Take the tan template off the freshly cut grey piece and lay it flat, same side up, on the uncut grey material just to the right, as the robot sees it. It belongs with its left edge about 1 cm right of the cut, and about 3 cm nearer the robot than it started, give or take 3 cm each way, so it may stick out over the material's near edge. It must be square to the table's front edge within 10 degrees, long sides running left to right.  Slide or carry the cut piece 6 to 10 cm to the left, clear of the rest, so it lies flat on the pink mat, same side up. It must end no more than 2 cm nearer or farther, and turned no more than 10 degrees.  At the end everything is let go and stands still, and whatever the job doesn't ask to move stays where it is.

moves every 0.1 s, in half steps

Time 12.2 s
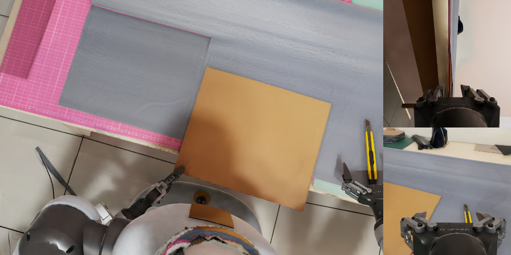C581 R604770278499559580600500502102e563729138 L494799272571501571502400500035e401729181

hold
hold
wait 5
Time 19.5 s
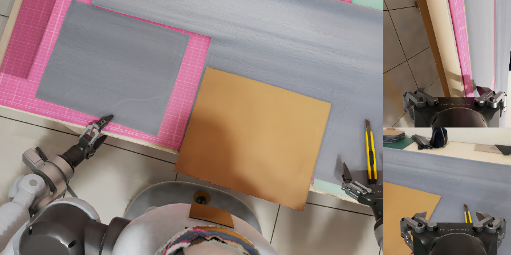C581 R604770278499559580600500502102e563729138 L444811305554551567532414540099e385715189

L450510491496498507500
L462494490496496507500
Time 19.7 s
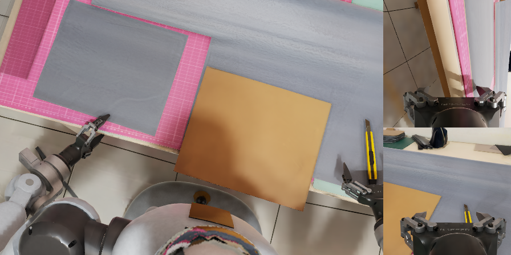C581 R604770278499559580600500502102e563729138 L441811305553552567532414541098e384714189

L500500500500500500500
L500500500500500500500
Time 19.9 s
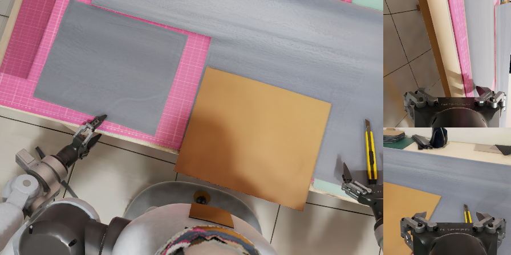C581 R604770278499559580600500502102e563729138 L440810305552552567532415541097e384713188

L499498496
L490498494
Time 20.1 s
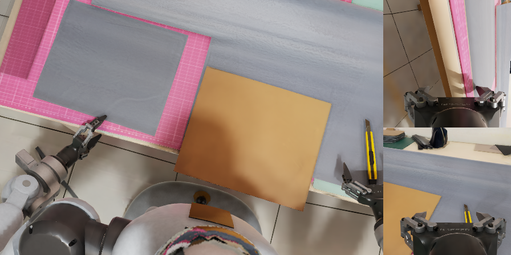C581 R604770278499559580600500502102e563729138 L440810304552553567532415541097e384713188

hold
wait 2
L500490500
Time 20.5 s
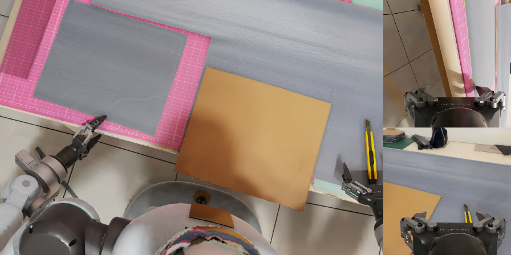C581 R604770278499559580600500502102e563729138 L439810304552553567532415542097e384712188

L500482500
L489474484
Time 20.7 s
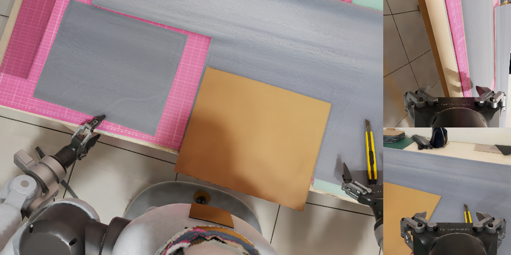C581 R604770278499559580600500502102e563729138 L439808303552553567533415542097e383710187

L478468467
L463462450
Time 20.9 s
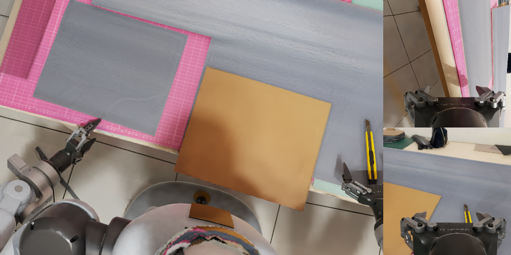C581 R604770278499559580600500502102e563729138 L436805299552553567533415541097e383705185

L459454443
L457458446e491418484
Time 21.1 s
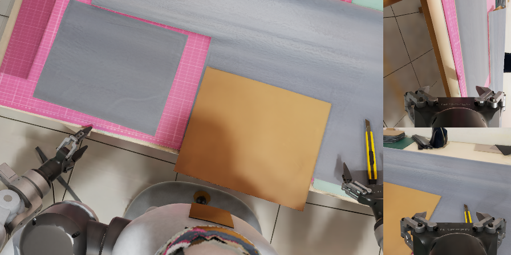C581 R604770278499559580600500502102e563729138 L432801295552553567532415542097e383699182

L463460450e491424490
L480478473
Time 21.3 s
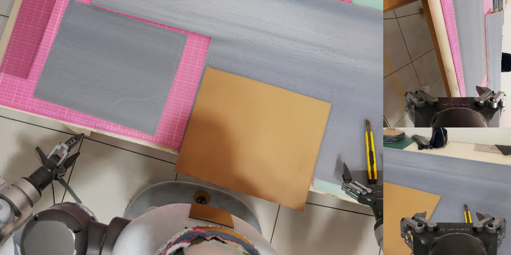C581 R604770278499559580600500502102e563729138 L427797289552553567533415542097e382691181

L495494491
L504496501
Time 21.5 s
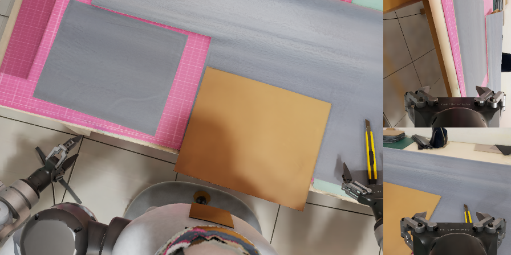C581 R604770278499559580600500502102e563729138 L427797288552553567533415542097e382690181

L502498501
L502498499
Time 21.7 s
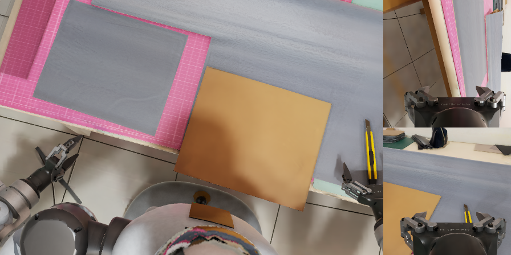C581 R604770278499559580600500502102e563729138 L427797289552553567533415542097e382690181

hold
hold
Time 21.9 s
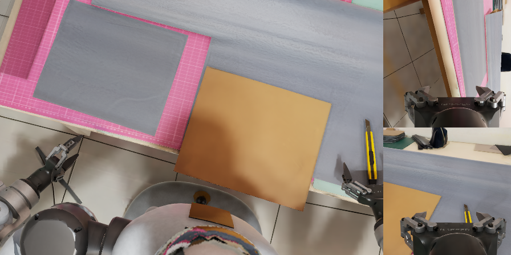C581 R604770278499559580600500502102e563729138 L427797288552553567533415541097e382690181

hold
hold
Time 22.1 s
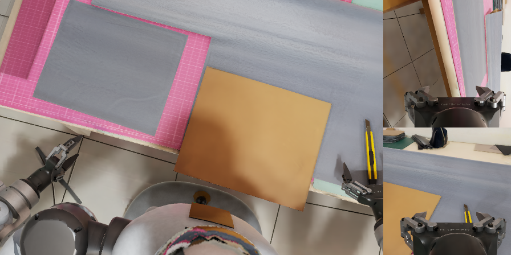C581 R604770278499559580600500502102e563729138 L427797288552553567533415541097e382690181

hold
hold
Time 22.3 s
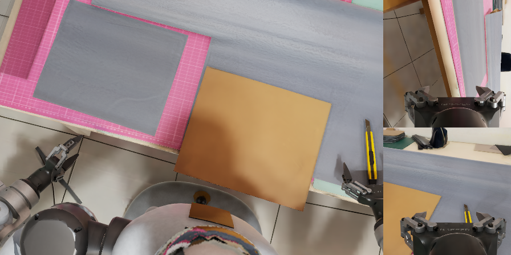C581 R604770278499559580600500502102e563729138 L427797288552553567533415541097e382690181

hold
hold
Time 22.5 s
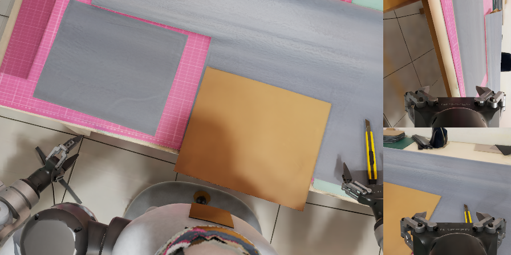C581 R604770278499559580600500502102e563729138 L427797288552553567533415541097e382690181

done
